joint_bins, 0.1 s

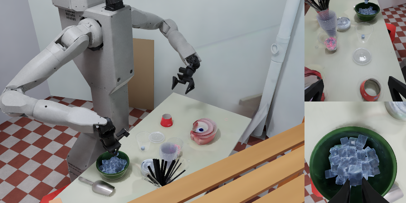R joints 27 -63 0 120 12 -41 66, 334 -366 128, 4 19 -98, 94 -33 -2, 15. L joints 8 69 -33 -115 35 8 53, 412 171 255, 0 -86 -51, -100 0 0, 89. Camera 1080 -1144 1175, -45 69 -56, 84 55 0

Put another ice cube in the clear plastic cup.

110 132 147 131 136 128 136 34 128 128 128 128 128 128 128 255
